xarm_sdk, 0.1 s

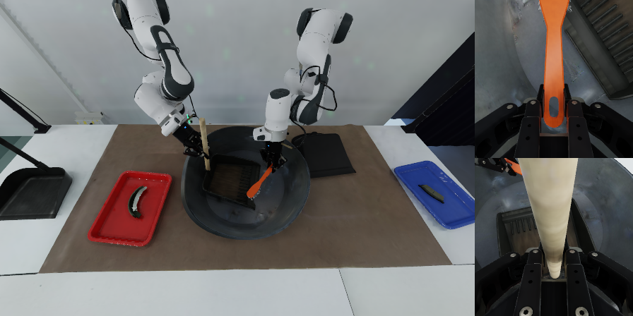R 533 -133 210, 35 68 -65, 89 -46 -1, 21. L 553 150 125, 30 5 -95, -72 -64 -26, 24. Camera 977 -40 803, -58 4 -81, 3 100 3
right.set_servo_cartesian([532.6, -132.7, 209.8, -179.4, -49.8, 61.9])
right.set_gripper_position(200)
left.set_servo_cartesian([552.5, 149.6, 124.6, -164.7, -9.1, -50.8])
left.set_gripper_position(235)

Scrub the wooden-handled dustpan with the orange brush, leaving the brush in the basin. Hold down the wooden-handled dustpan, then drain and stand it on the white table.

right.set_servo_cartesian([532.7, -133.6, 206.8, -179.6, -49.4, 61.8])
right.set_gripper_position(1)
left.set_servo_cartesian([577.4, 123.7, 121.6, -166.2, -1.8, -64.6])
left.set_gripper_position(0)
